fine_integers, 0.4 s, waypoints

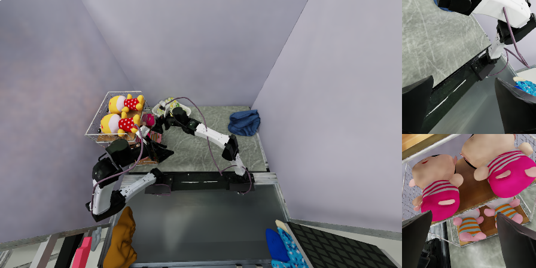R 271 271 353, 22 97 -13, 91 -25 -34, 86. L 72 165 424, 55 -80 -25, -59 -59 56, 85. Camera -174 10 971, 52 -2 -86, -2 -100 1
27071,27065,35343,-15967,-8750,-10555,8575,7179,16479,42430,19423,-3419,10691,8513

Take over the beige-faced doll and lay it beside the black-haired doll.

26854,26767,36185,-15810,-8727,-10621,8640,7161,16494,42361,19468,-3437,10635,8636
